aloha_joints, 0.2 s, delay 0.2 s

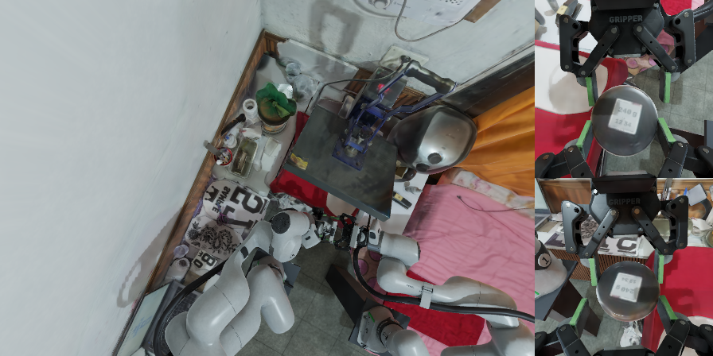R joints 137 -62 -98 -145 -12 175 -67, 327 178 194, -19 86 -48, 98 21 -1, 91. L joints -39 -51 50 -170 3 139 78, 328 208 198, 11 -57 -81, -98 -21 1, 84. Camera 377 489 1319, 3 2 -100, 41 -91 0
[-0.675, -0.894, 0.871, -2.969, 0.046, 2.431, 1.369, 0.93, 2.387, -1.091, -1.709, -2.530, -0.213, 3.050, -1.169, 1.00]

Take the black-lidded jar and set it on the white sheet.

[-0.672, -0.894, 0.868, -2.970, 0.046, 2.428, 1.369, 0.48, 2.474, -1.103, -1.760, -2.493, -0.215, 3.106, -1.176, 1.00]
